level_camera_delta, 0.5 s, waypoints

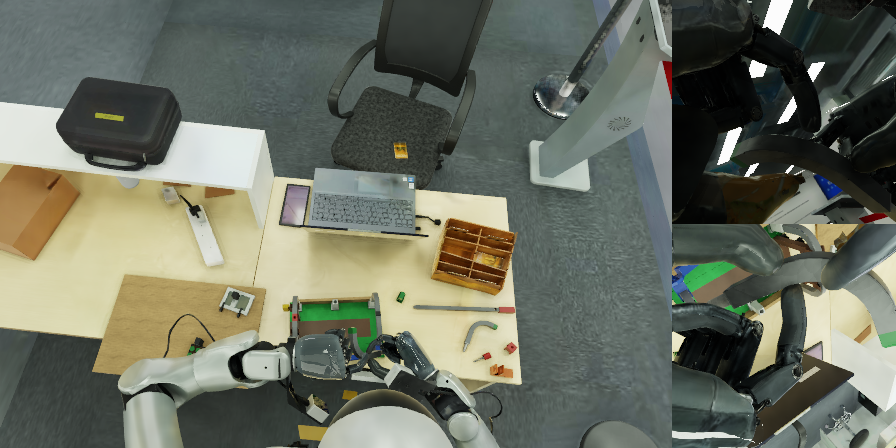R 81 978 188, -93 36 6, -7 -34 94, 10, tips 29 116 121, 18 133 132, 2 107 74, -19 110 78, -39 109 74. L 53 961 188, 65 56 52, -73 66 19, 32, tips 55 -111 116, 59 -150 129, 28 -105 68, 7 -114 72, -12 -119 68. Camera 1320, 1 89 46, 100 -1 0

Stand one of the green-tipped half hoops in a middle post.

R500500500500500500490t500500500i500500500r500500500 L503503503500500500497t500500500i500500500r500500500
